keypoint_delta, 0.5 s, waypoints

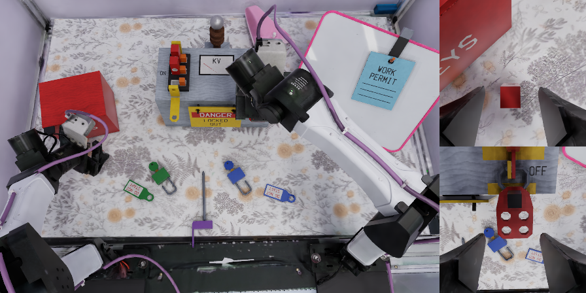R 90 674 311, 1 84 54, 100 0 -1, 61. L -333 834 263, 37 64 67, 88 -2 -48, 56. Camera 893, 0 95 31, 100 0 0

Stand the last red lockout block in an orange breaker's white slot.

R500500499496500502505500501 L501500500455501524541499476
